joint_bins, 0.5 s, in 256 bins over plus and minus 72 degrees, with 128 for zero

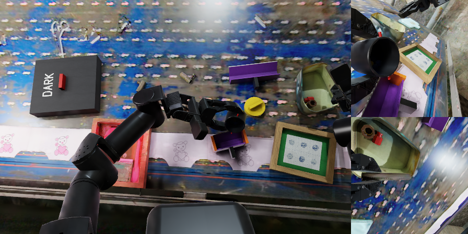R joints -15 -49 9 -104 1 65 27, 542 -511 127, 61 -23 -76, 32 -81 50, 18. L joints -46 17 -61 -60 -20 -41 -37, 424 -145 94, -3 -88 -48, -53 42 -74, 72. Camera 153 -3 1015, 28 9 -95, 4 -100 -8

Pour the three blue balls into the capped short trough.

128 128 128 128 128 128 128 0 130 129 128 125 121 129 135 77
